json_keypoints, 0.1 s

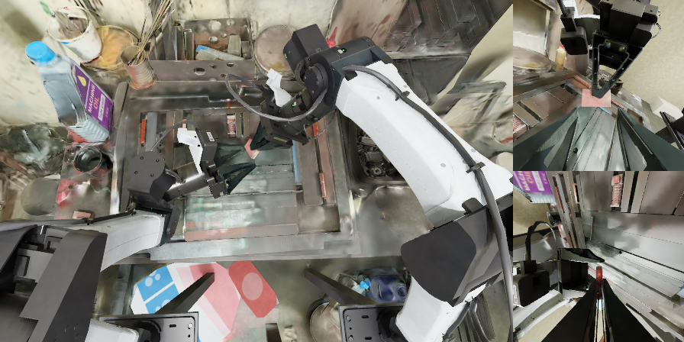R 376 15 133, -19 65 -74, 1 -75 -66, 8. L 356 43 111, 36 -93 -8, -83 -37 41, 53. Camera 194 29 605, 26 -2 -97, -4 -100 1
{"right": {"points": [399.1, -62.2, 221.6, 375.9, 25.8, 142.2, 376.3, 4.9, 123.8]}, "left": {"points": [312.4, 154.6, 121.3, 325.4, 29.9, 126.3, 386.7, 56.7, 96.0]}}

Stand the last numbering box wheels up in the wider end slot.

{"right": {"points": [401.9, -50.7, 203.2, 380.5, 25.7, 112.6, 380.9, 9.4, 101.0]}, "left": {"points": [292.4, 192.1, 135.8, 309.6, 67.7, 138.5, 370.9, 97.6, 109.4]}}
